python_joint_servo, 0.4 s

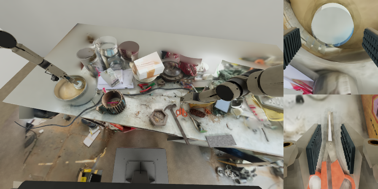R joints 55 103 91 90 -13 9 33, 542 -269 40, 31 -4 -95, -15 -99 0, 21. L joints -28 56 -7 -48 92 -85 15, 656 462 74, 15 -8 -99, 49 87 0, 62. Base. Head 0 62. Camera 303 2 572, 47 0 -88, 2 -100 1
right.servo_j([0.967, 1.791, 1.593, 1.574, -0.221, 0.154, 0.583])
right.gripper.move(0.021)
left.servo_j([-0.494, 0.983, -0.119, -0.841, 1.609, -1.488, 0.268])
left.gripper.move(0.062)
base.move(0.000, 0.000, 0.000)
head.move(-0.001, 1.083)

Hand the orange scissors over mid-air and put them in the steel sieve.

right.servo_j([0.926, 1.795, 1.587, 1.568, -0.225, 0.125, 0.573])
right.gripper.move(0.022)
